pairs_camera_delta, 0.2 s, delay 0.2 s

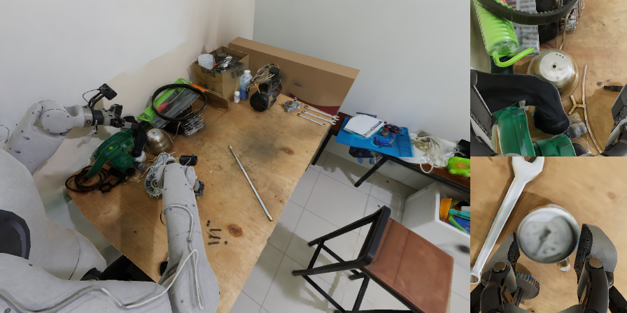R -175 139 826, 2 30 95, 100 2 -2, 60. L -443 -161 814, 57 -13 81, 73 54 -43, 121. Camera 770, 0 -61 -79

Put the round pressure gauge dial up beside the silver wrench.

R: position x=-3 y=+3 z=+3 rotation rx=-0.1 ry=+0.0 rz=+0.0 grip=+20
